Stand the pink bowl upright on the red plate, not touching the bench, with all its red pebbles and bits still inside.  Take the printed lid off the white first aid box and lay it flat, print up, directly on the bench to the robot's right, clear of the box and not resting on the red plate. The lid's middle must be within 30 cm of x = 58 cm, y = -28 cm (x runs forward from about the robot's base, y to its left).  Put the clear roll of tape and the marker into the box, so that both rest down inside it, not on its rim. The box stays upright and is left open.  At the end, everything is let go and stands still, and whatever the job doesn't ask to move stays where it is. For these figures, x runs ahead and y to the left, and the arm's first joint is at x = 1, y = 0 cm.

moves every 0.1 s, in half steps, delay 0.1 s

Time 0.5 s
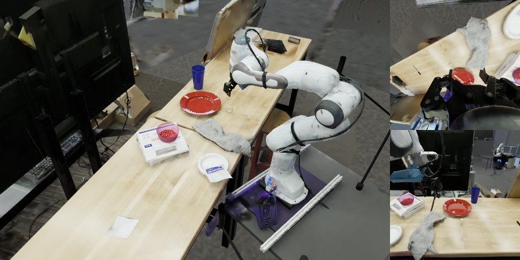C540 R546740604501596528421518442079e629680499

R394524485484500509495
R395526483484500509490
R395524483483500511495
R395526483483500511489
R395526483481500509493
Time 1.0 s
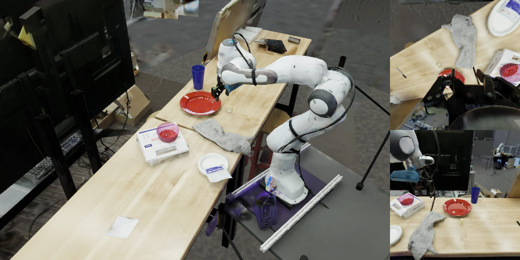C540 R529746600496598518421508439067e622674509

R393526481481500509488
R393526481480500510494
R393528481480500510490
R393528481480500510495
R393528481481500509489
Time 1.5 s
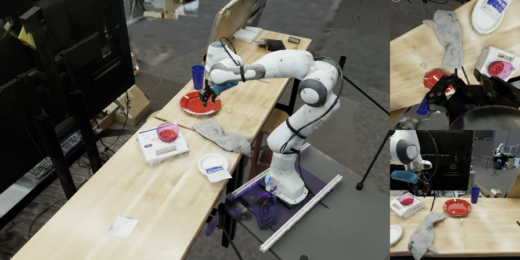C540 R512752595491599506422497437052e613669519

R393528481483500511493
R393530481483500511492
R395530480483500511500
R395530480483500508500
R395530480484500509500
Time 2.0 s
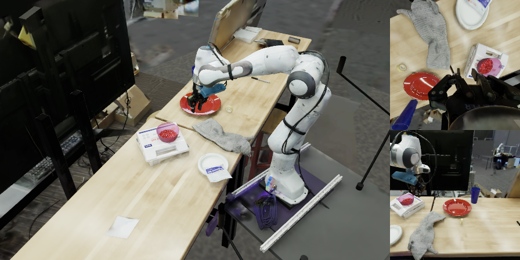C540 R496759591486599495424486437040e603667529

R418520488487502507500
R427520488490502507500
R434516490491502505500
R435514489493502507500
R445510491494502505500
